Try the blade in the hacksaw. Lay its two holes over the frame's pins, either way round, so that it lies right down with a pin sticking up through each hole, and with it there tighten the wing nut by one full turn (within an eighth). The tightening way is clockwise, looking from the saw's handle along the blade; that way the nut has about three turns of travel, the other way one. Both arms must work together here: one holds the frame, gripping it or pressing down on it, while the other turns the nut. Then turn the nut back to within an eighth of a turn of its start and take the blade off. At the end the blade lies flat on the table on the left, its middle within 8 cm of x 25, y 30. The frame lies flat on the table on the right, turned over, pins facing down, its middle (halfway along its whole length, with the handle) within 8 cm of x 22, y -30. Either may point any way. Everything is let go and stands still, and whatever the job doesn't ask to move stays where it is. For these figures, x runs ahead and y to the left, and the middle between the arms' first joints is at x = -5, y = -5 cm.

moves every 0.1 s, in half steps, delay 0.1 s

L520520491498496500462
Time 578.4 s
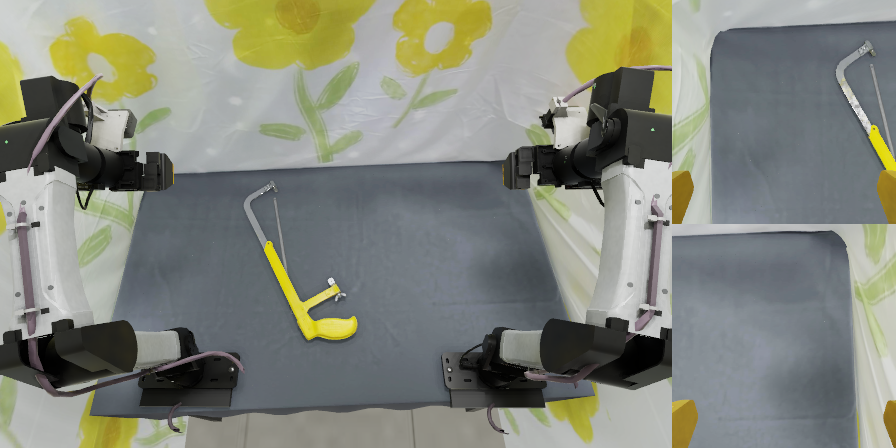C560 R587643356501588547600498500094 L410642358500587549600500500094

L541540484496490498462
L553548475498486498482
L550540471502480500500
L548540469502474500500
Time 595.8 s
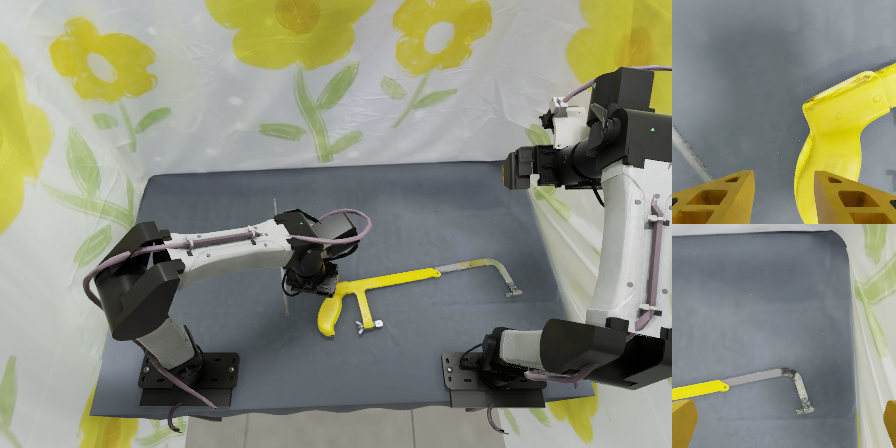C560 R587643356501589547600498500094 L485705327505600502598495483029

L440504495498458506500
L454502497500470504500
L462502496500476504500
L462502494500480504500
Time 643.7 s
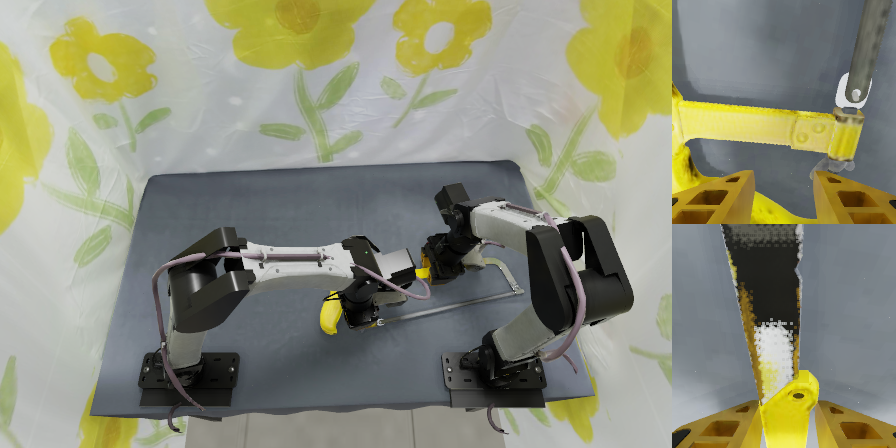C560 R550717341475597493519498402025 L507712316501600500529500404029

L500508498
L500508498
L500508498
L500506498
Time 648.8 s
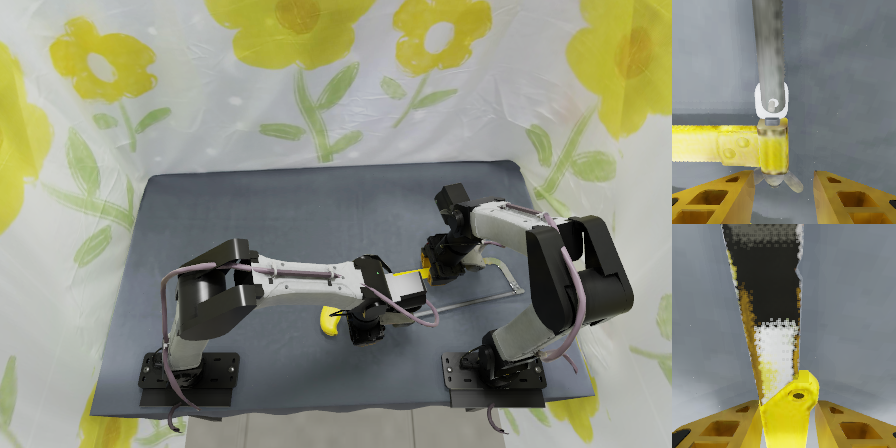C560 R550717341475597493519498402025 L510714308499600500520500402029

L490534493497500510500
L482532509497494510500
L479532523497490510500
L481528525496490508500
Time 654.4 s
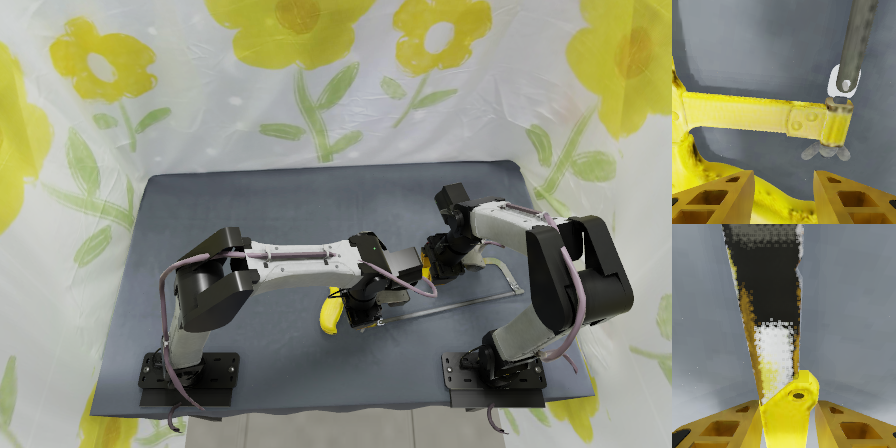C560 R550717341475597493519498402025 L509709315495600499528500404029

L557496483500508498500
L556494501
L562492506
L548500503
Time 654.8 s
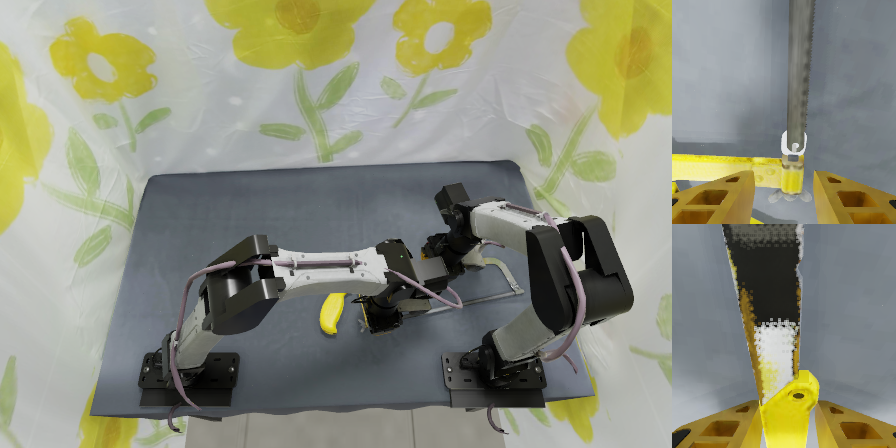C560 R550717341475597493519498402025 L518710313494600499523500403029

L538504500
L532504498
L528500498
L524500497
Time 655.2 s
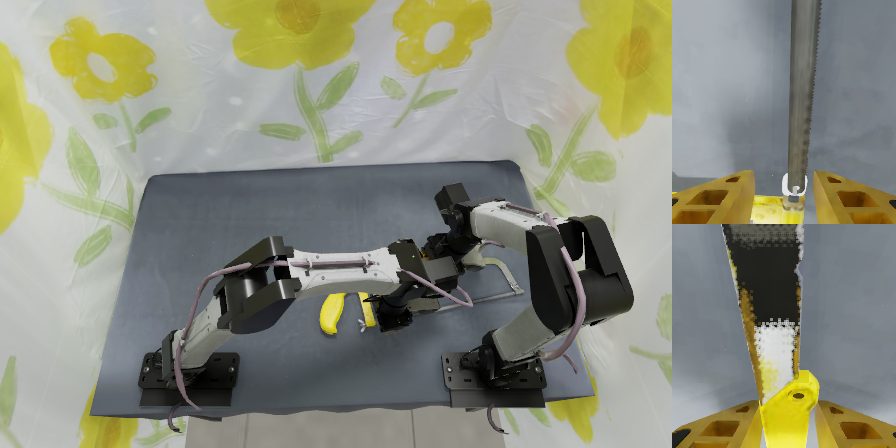C560 R550717341475597493519498402025 L522713314494600499523500403029

L522500497
L520502497
L522504497
L522500497
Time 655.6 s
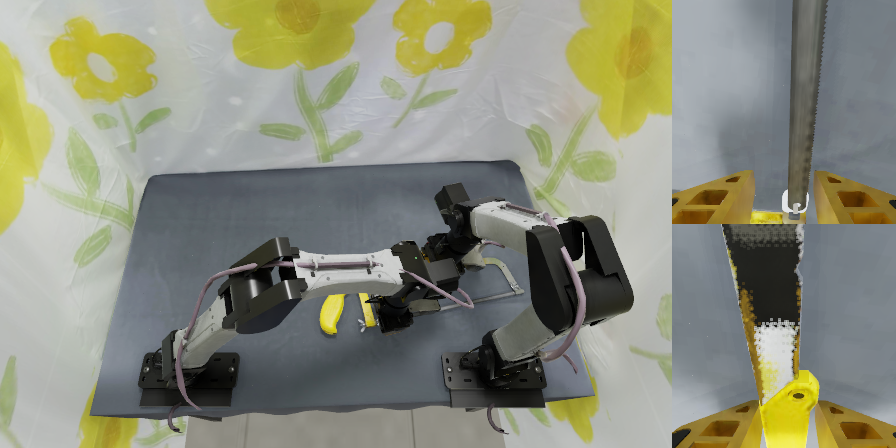C560 R550717341475597493519498402025 L523716314493600498523500403029

L520496497
L518490495
L518490495
L518490495
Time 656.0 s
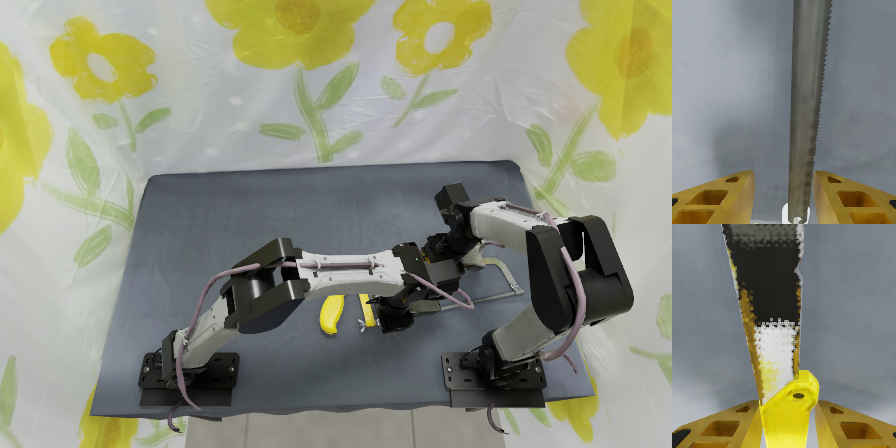C560 R550717341475597493519498402025 L523717314493600498523500403029

L518490495
L514490495
L510494495
L506498498
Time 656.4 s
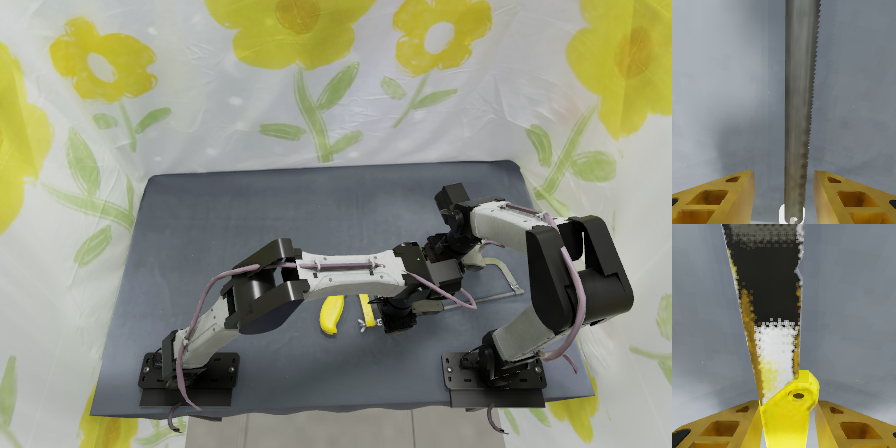C560 R550717341475597493519498402025 L525716314495600499523500403029

hold
hold
hold
hold
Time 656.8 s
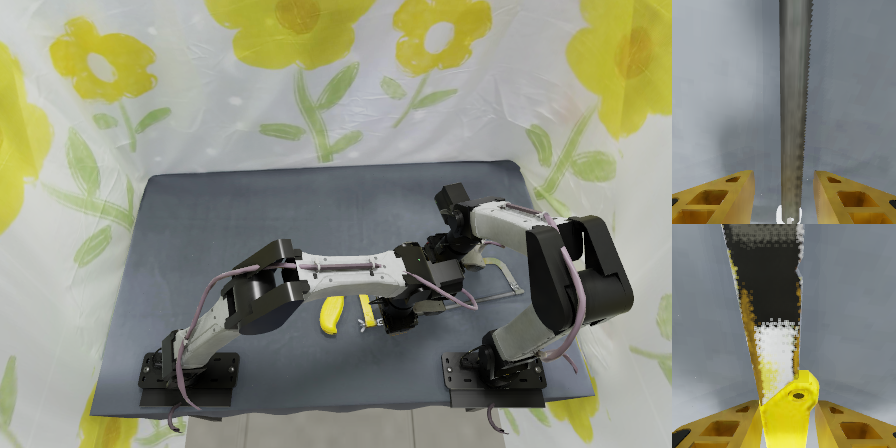C560 R550717341475597493519498402025 L525715314496600499523500403029

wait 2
L500500500500500500471
L500500500500500500471
L500498500500500500491
L498498506500500502492
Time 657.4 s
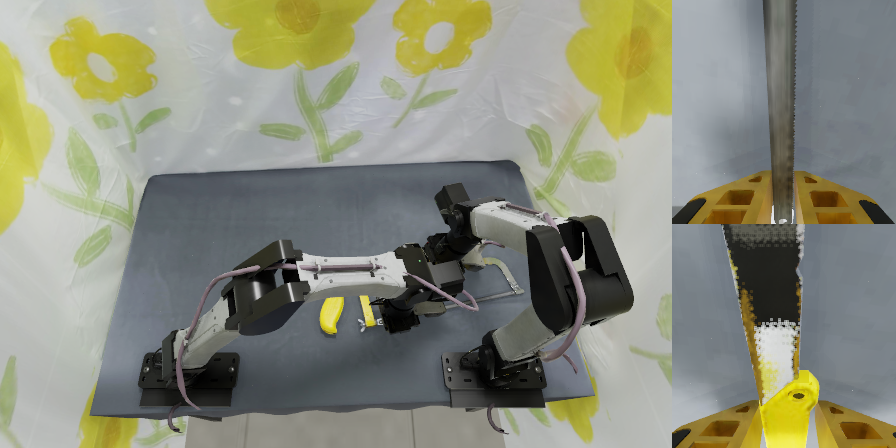C560 R550717341475597493519498402025 L526715313496600498522499403009

L498498506502500502492
L500490506502500498492
L502480506502500496492
L504470506504500492492
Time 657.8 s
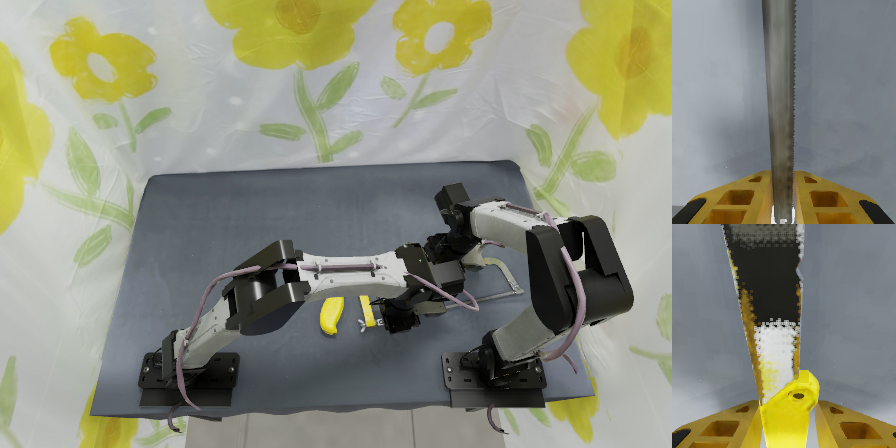C560 R550717341475597493519498402025 L526715313495600498522499402009

L506460506503500490492
L506462506503500490492
L506462506503500490492
L506462506503500490492
L506462506503500490492
L506462504503500490492
L506462504504500492492
L506464504504500492492
L504472502502498492492
hold
L494522496498500506492
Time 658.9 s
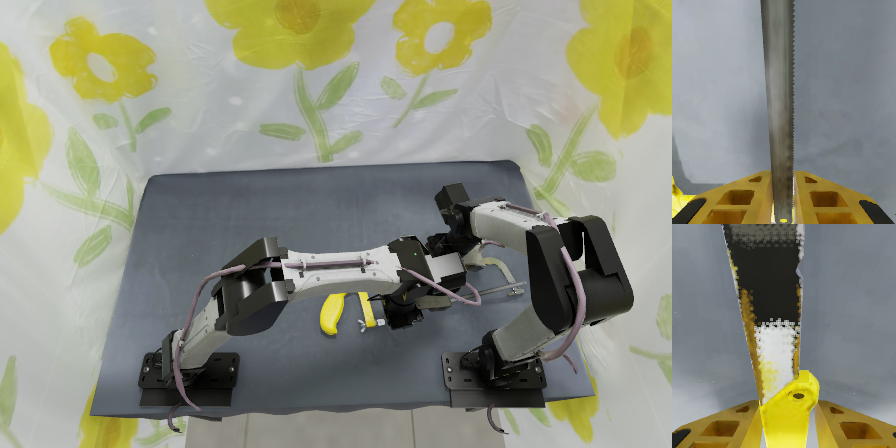C560 R550717341475597493519498402025 L528708314503600500522500402009

L490526495496500508492
L490526497496500508492
L490526497496500508492
L492524496496500508492
L492524496498500508492
L494518496
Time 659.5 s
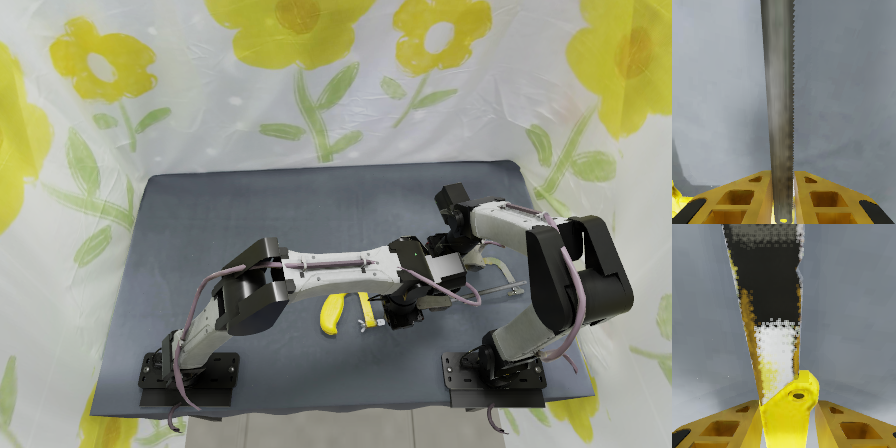C560 R550717341475597493519498402025 L528709314502600500522500402009

L496506498
hold
hold
L476482495500500498492
L453464489500500496492
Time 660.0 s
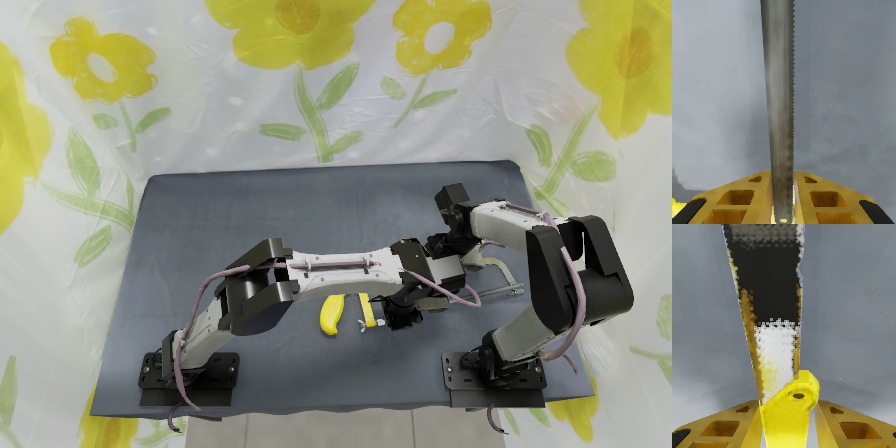C560 R550717341475597493519498402025 L526711314500600500522500402009

L449444487502500492492
L457426488505500480492
L449438487505500482492
L433456482503500488492
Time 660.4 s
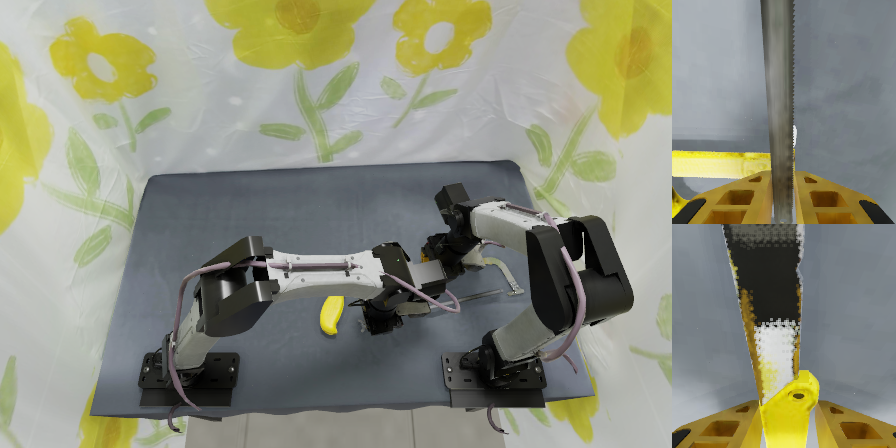C560 R550717341475597493519498402025 L515709311497600499522500402009

L455466489501500490492
L455468489501500488492
L449470487503502488492
L433468482503502490492
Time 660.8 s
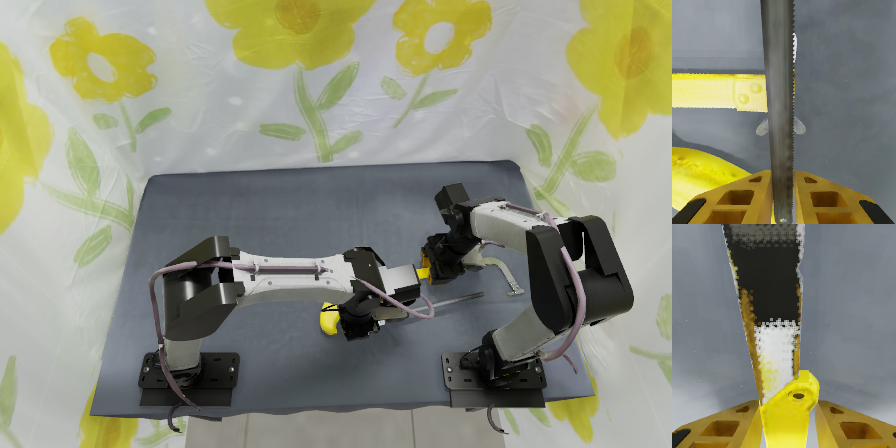C560 R550717341475597493519498402025 L504708308497600499522500403009

L459468488503502488492
L459470488503500488492
L449476487503500488492
L431476482501500490492
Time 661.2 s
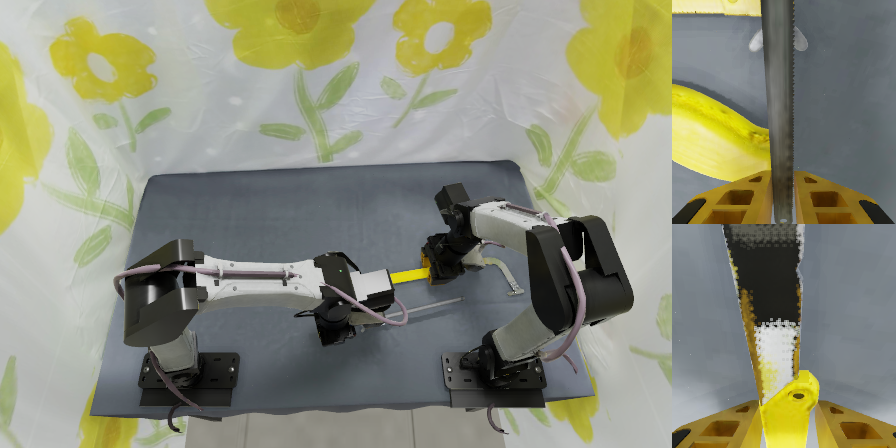C560 R550717341475597493519498402025 L493707306496600499522500403009

L459474488503500488492
L459476490503500488492
L447482487501500490492
L431482482501500490492
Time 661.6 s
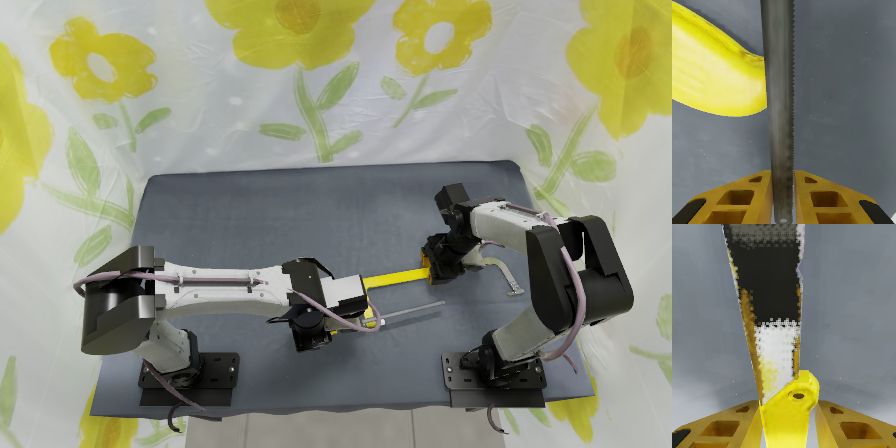C560 R550717341475597493519498402025 L482706303497600499523500403009

L457482486503502490492
L454484495503502490492
L442488499502500492492
L426486500502502492492
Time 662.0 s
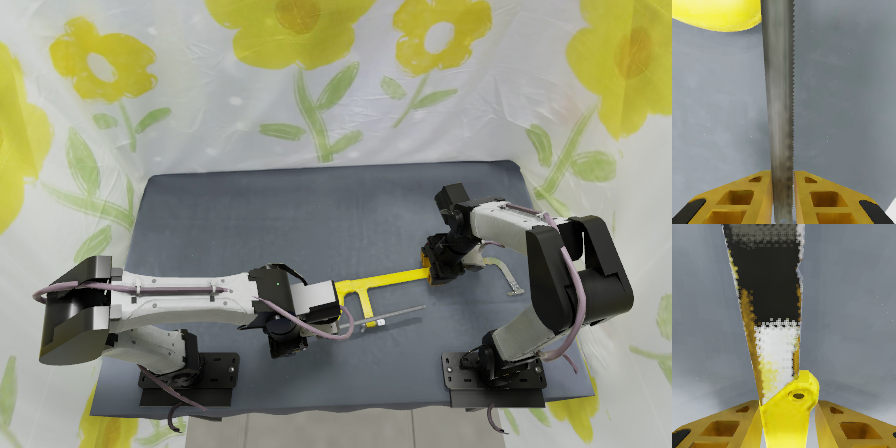C560 R550717341475597493519498402025 L471705301498600499523500403009

L452486503502504492492
L457488519502492494492
L450492535502478494492
L462492528502482494492
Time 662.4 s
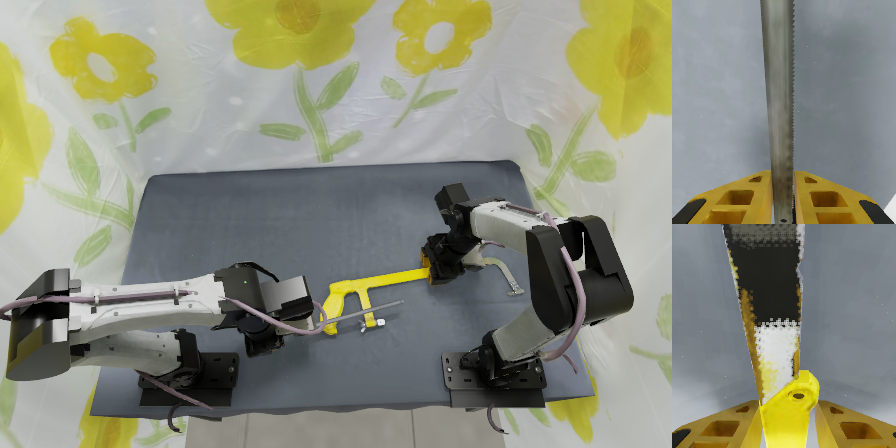C560 R550717341475597493519498402025 L460704302498600499528499404009

L468490538504480494492
L465492554502472496492
L471492546502478496492
L469494548504480496492
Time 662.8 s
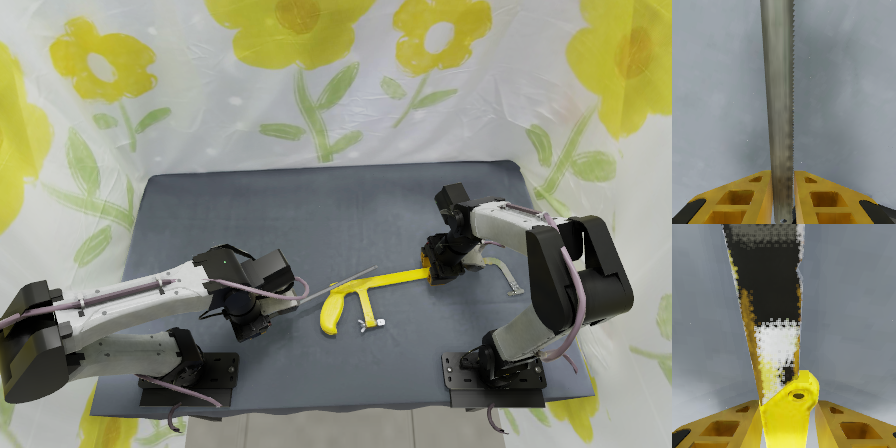C560 R550717341475597493519498402025 L453704309498600498546499411009

L463494556504476496492
L469494550504480496492
R500476500 L463498548504478498492
R500454500 L455500553502474498492
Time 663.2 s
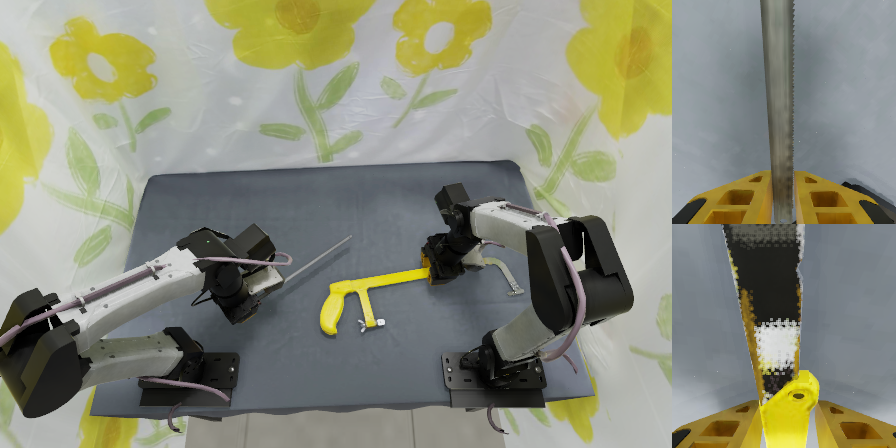C560 R550717341475597493519497402025 L447704317498600498561499421009

R498450506 L464498544504480498492
R488430533514498505490 L462500540506478498492
R476412543519498509490 L454500545506472496492
R465412546531490516490 L439504546506462498492
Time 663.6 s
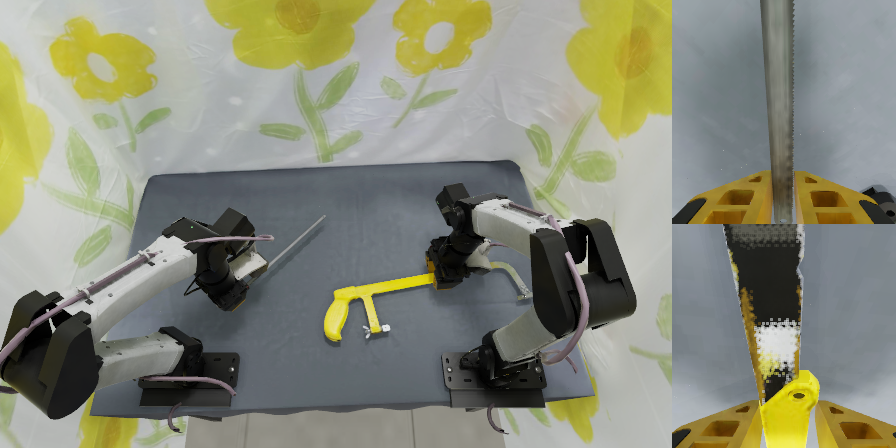C560 R553714337481597486519490402025 L439705323498600496575499434009

R455420549543484524490 L434508540504462498492
R449430547548478527490 L430510536506462498492
R446436543548474527490 L426512530504462500491
R444444531546472527490 L423512526504462500491
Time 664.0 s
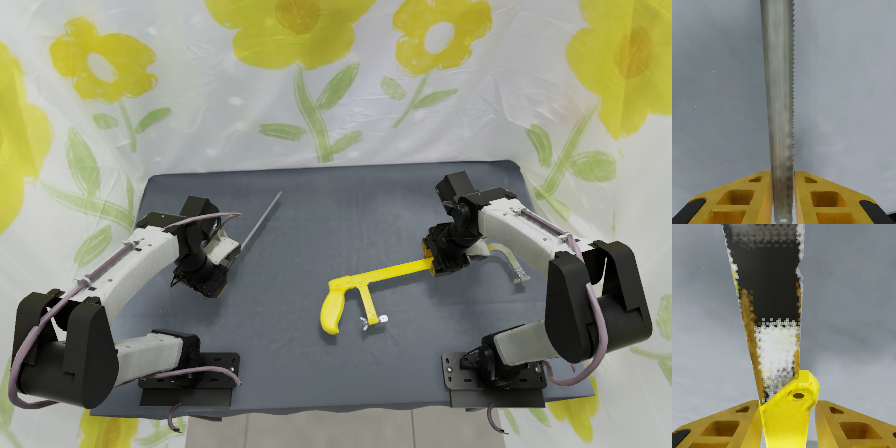C560 R549705343477597503525509404025 L427707329500600497590499457009

R443446525544470528490 L423514526504462500491
R441444525542470530490 L433520526504468500491
R441442525542468532490 L443526521504474500491
R439440524540468534490 L467538516504488500491
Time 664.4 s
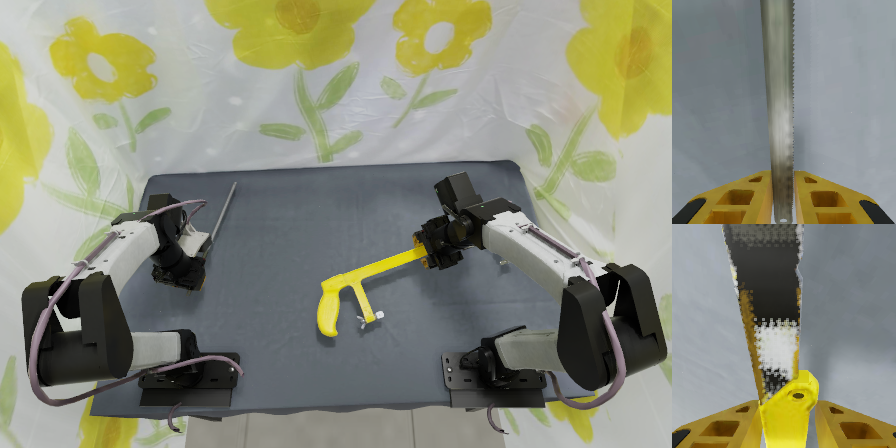C560 R543701348468593520535532412025 L415711333501600497598499481009

R439438522540468536490 L484548507
R437434522540466538490 L496534500
R437432520542466538490 L498514498
R437430518540464538490 L496498506
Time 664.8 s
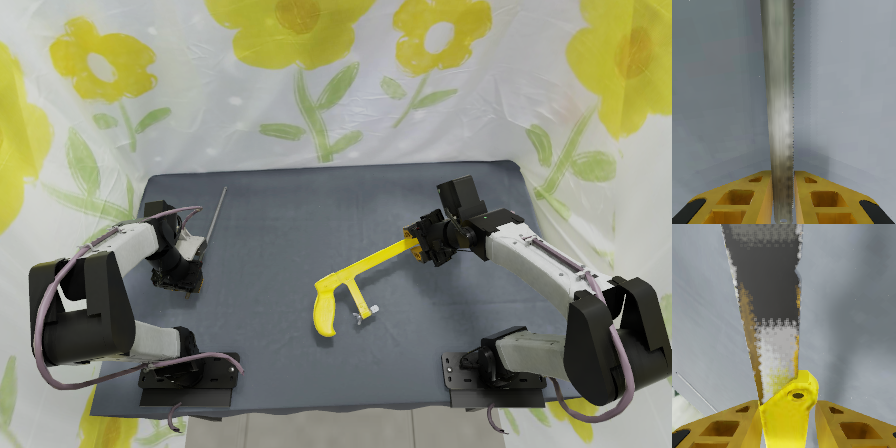C560 R537697353455583533541552425025 L412718334501600497599499485009

R439430516540464540490 L496496508
R437428514538464542490 L496496508
R439426512536464542490 L498496508
R441426511535464544490 L498496508
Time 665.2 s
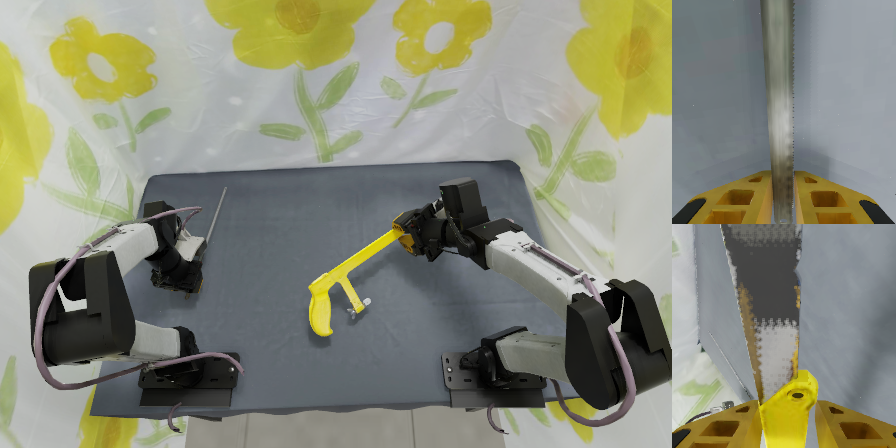C560 R530692357439568540542571444025 L412718334501600497599499485009

R443430511533464544490 L498496506
R448438509528464542490 L500496504
R450442507526464541490 L500496504
R450438505526464543490 L500496504
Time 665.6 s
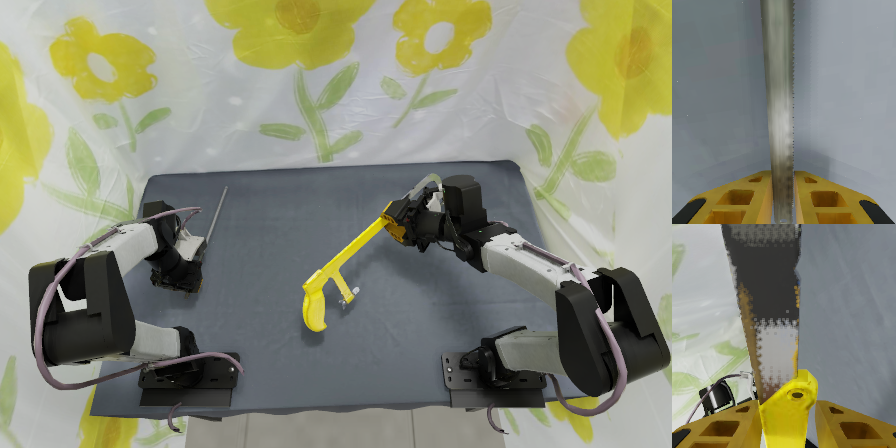C560 R522686361423548542534587465025 L412718334501600498599499484009

R452436505525464545490 L500496504
R468452496510472533490 L500496504
R473458492504474530490 L500498504
R474452496508476532490
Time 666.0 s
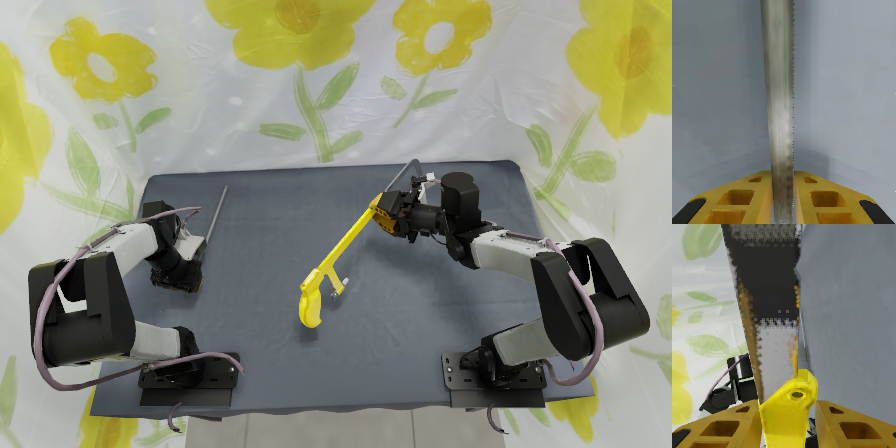C560 R516681364412529537523595481025 L411717334501600498599499483009

R474448503512476531490
R484464497501480522490
R486468495499482518490
R486456501505484520490
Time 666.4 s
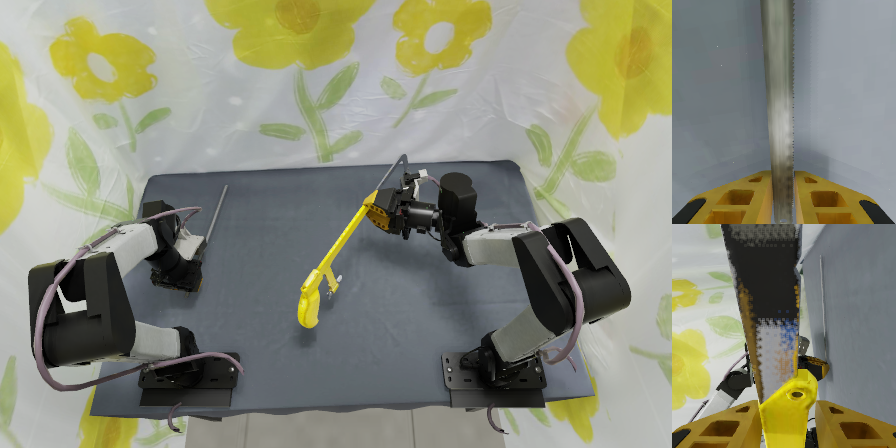C560 R512679365406517531514598488025 L411717334501600499599499483009

R484454505509484522490
R484458505507484520490
R484458507505484520490
R486456509505486518490
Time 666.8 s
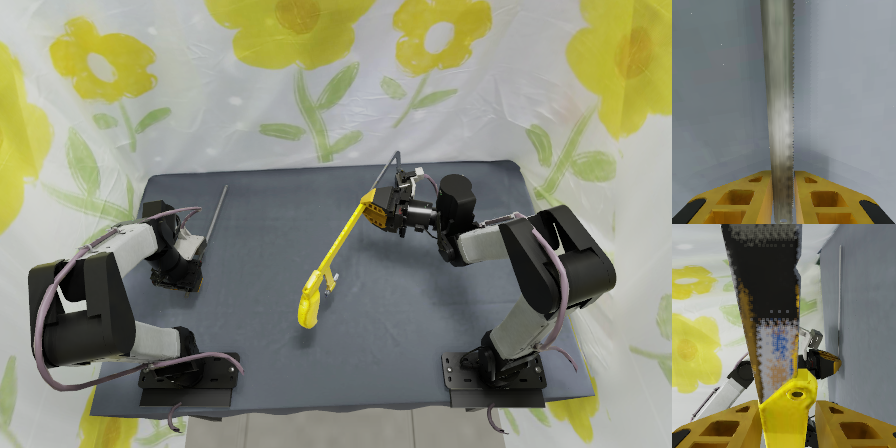C560 R511677365404508527507600492025 L412717334501600499599499483009

R490456509505490514490
R493456510505492510490
R495454510506494508490
R495454512508496508490
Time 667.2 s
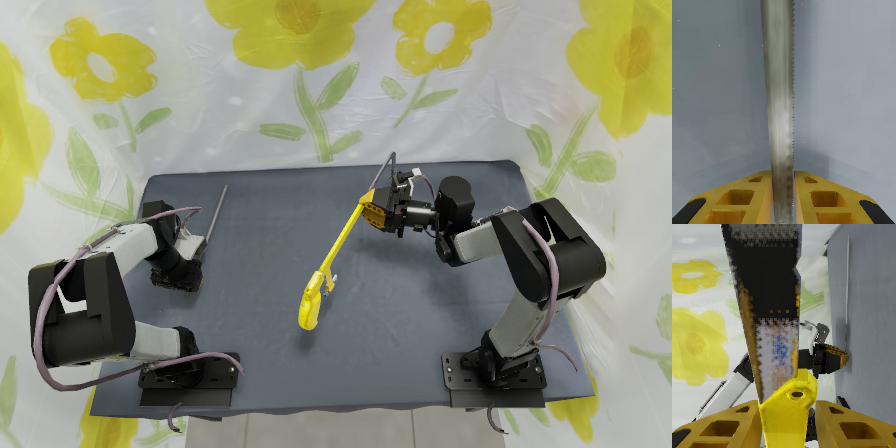C560 R510677365403505524503600491025 L412717334501600499599499483009

R495456512508496508490
R495456512508496508490
R497462510506496506490
R500476504504498504490
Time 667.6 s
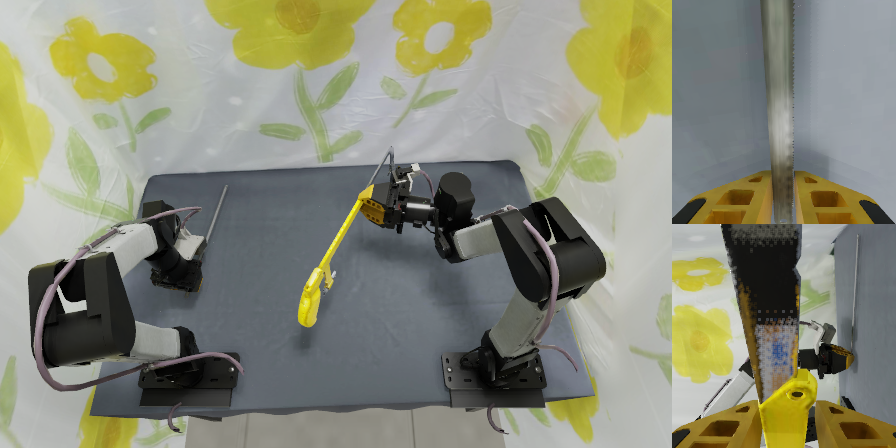C560 R509675366403503523502600493025 L412717334501600499599499483009

R500484500
R500488500
R502488500
R502488502
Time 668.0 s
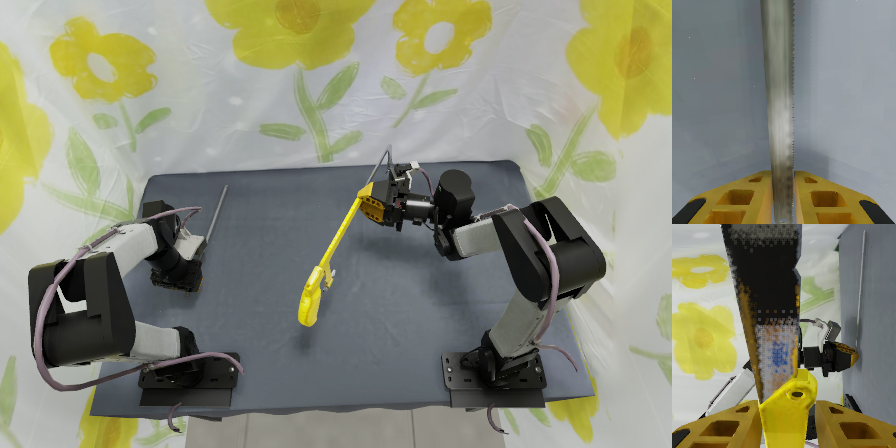C560 R509673366402502522501600493025 L412717334501600499599499483009

R500490500
R500492500
R500496502
hold
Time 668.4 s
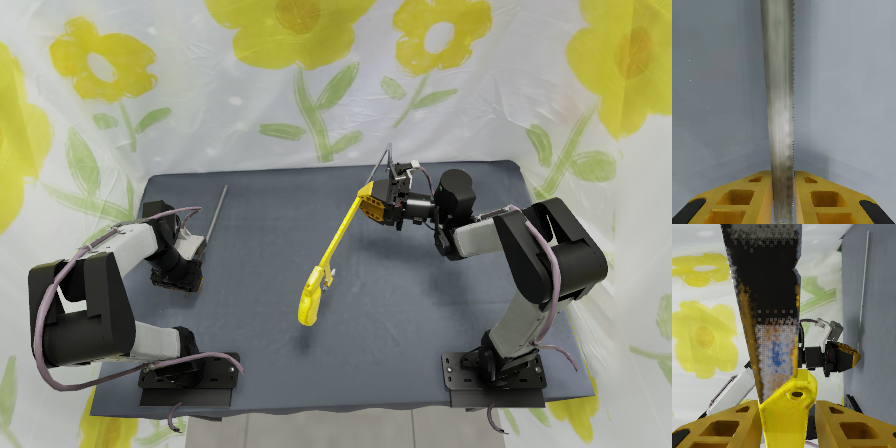C560 R509672366402502522500600494025 L412717334501600499599499483009

hold
hold
L500500500500500500517
L500500500500500500517
L500500500500500500513
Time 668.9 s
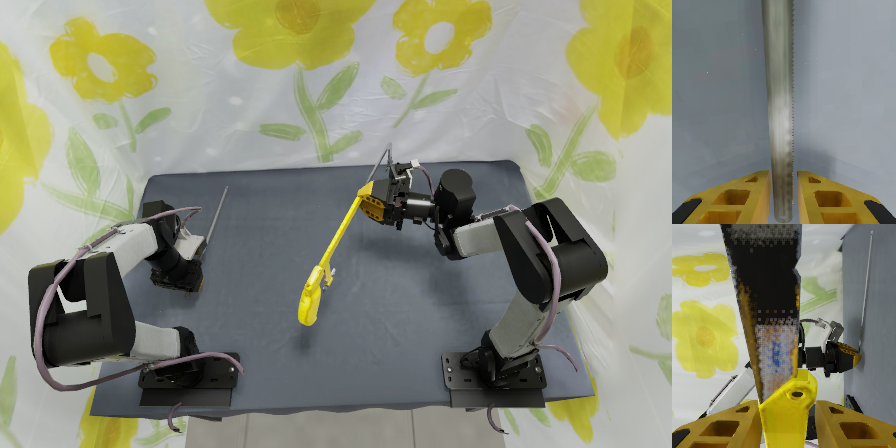C560 R509672366402502522500600494025 L412717335501600499599499483018

hold
hold
hold
L502466500
L502434502
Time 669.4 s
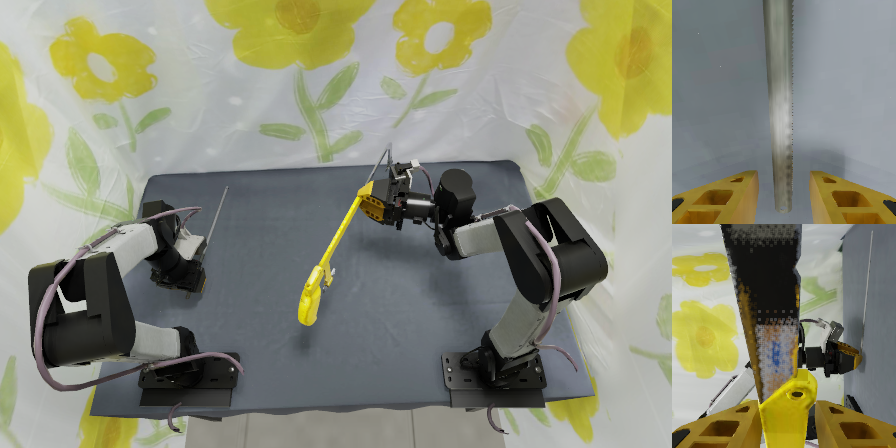C560 R509672366402502522500600494025 L412717334501600498599499483025

L515420519504500492535
L528424536509502481535
L552440539506504468516
L568448540505506456500
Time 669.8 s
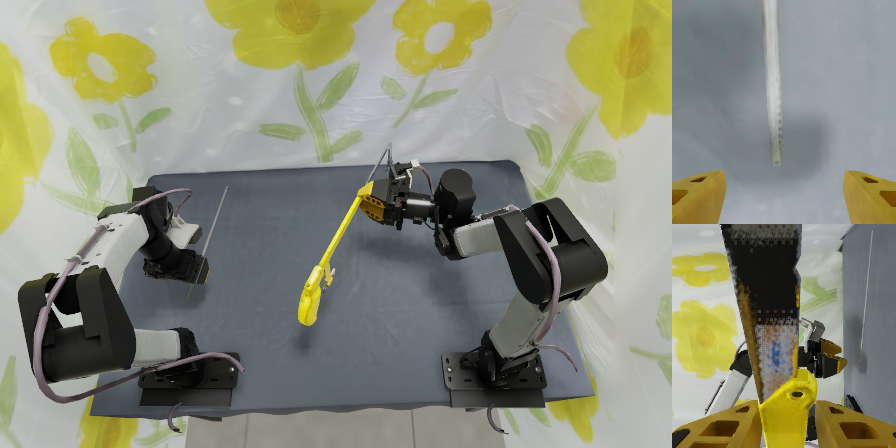C560 R509672366402502522500600494025 L414705336506600499598494484059

L579454544503508450500
L587460541501510446500
L590460539503512444500
L592458537503512444500
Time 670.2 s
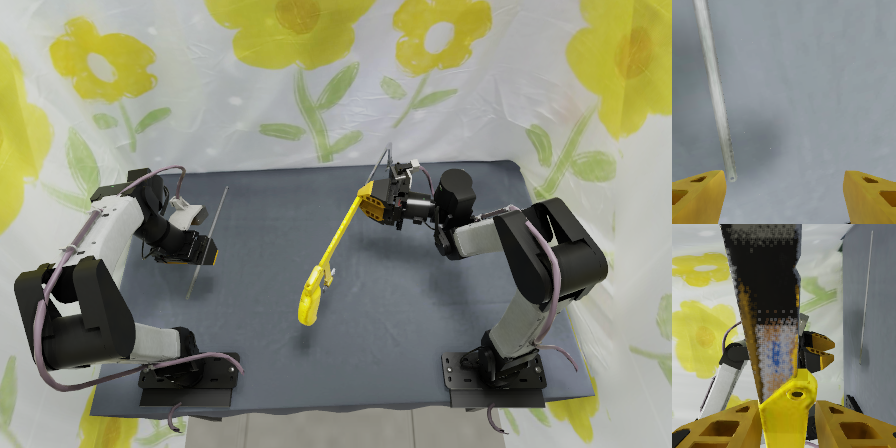C560 R509672366402502522500600494025 L423698343528596502594472482059

L594456533501512444500
L596456531499510442500
L598456524497508442500
L599456520495506440500
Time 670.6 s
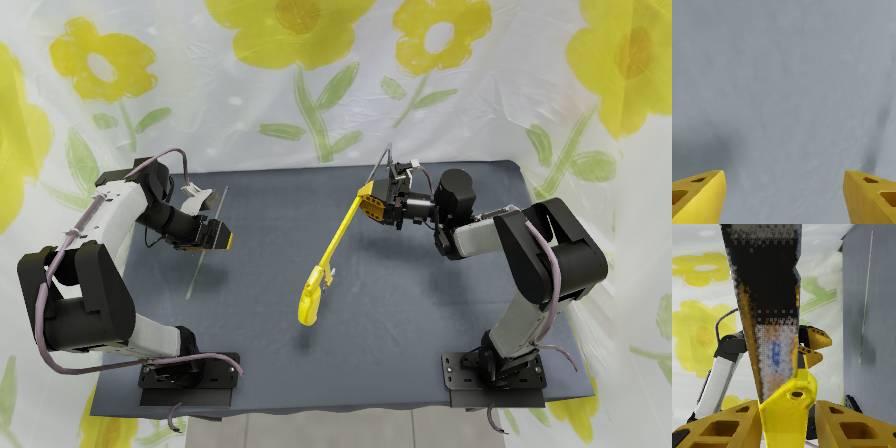C560 R509672366402502522500600494025 L436691348552585502583449478059

L599456516491504440500
L599454512489502441500
L599454510489500441500
L599454506489500441500
